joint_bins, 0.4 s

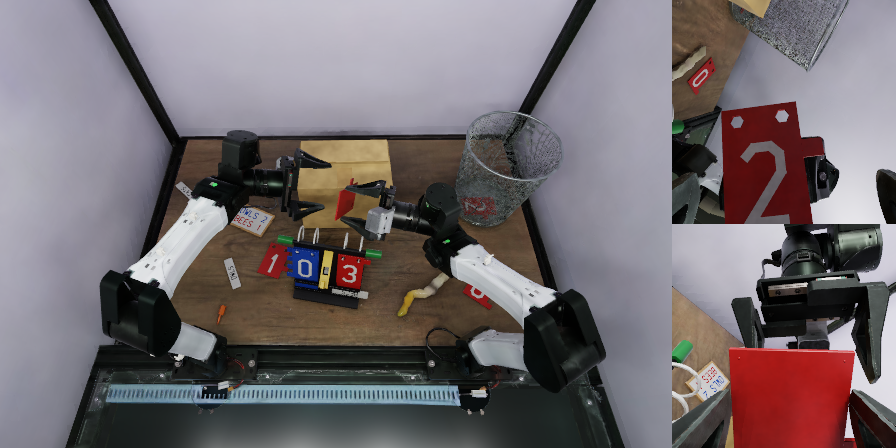R joints 29 72 43 32 -47 -52, 266 -16 315, 25 97 1, 58 -16 80, 64. L joints -21 84 73 -18 58 -92, 309 40 319, 14 -95 -27, 49 -17 85, 92. Camera -172 3 959, 52 1 -86, 0 -100 -1

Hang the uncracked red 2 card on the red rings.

130 140 131 147 123 125 60 128 129 128 128 129 130 254
